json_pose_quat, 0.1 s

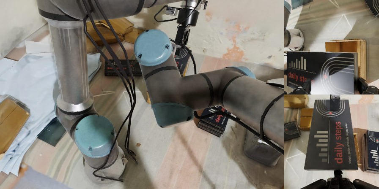R 280 269 228, 49 18 -85, 36 -93 1, 1. L 443 337 249, -47 -19 -86, 81 30 -50, 88. Camera -117 -1 702, 49 47 -73, 69 -72 0
{"right": {"position": [0.280, 0.269, 0.228], "rotation": [0.047, -0.946, -0.178, -0.267], "gripper": 0.001}, "left": {"position": [0.443, 0.337, 0.249], "rotation": [0.142, -0.549, -0.794, 0.219], "gripper": 0.088}}

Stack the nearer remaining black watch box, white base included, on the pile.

{"right": {"position": [0.282, 0.268, 0.229], "rotation": [0.036, -0.950, -0.149, -0.270], "gripper": 0.000}, "left": {"position": [0.443, 0.325, 0.249], "rotation": [0.152, -0.571, -0.776, 0.218], "gripper": 0.087}}
